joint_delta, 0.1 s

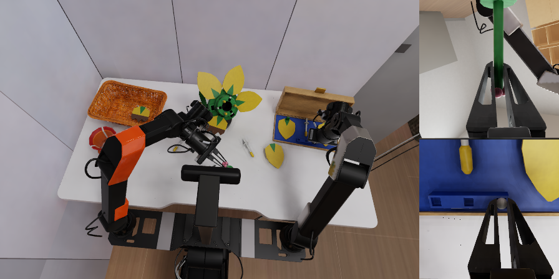R joints -14 114 -83 44 3 -7, 370 -419 29, 23 -4 -97, -13 -99 1, 10. L joints -45 111 -94 44 -57 -104, 178 -40 177, -43 -78 -44, 78 -57 25, 9. Camera -106 -4 889, 46 2 -89, 8 -100 1

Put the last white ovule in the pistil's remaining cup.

R499498455549501497495 L500500500500500500491
